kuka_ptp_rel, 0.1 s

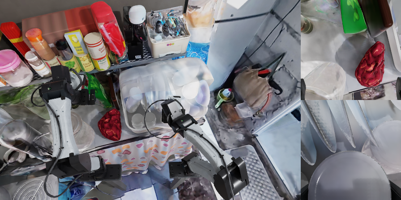R joints 30 57 43 -40 21 26, 261 -152 150, 65 -4 -76, -6 -100 0, 68. L joints 13 78 97 -85 7 12, 272 270 296, 43 -2 -90, -1 -100 2, 98. Camera -164 -29 980, 52 -1 -85, -3 -100 -1

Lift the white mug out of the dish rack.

R: PTP_REL {A1 0.57, A2 -0.32, A3 3.32, A4 -3.81, A5 -0.67, A6 1.15}
R: GRIP(26.3)
L: PTP_REL {A1 -0.23, A2 -1.76, A3 -1.62, A4 2.31, A5 2.29, A6 -1.40}
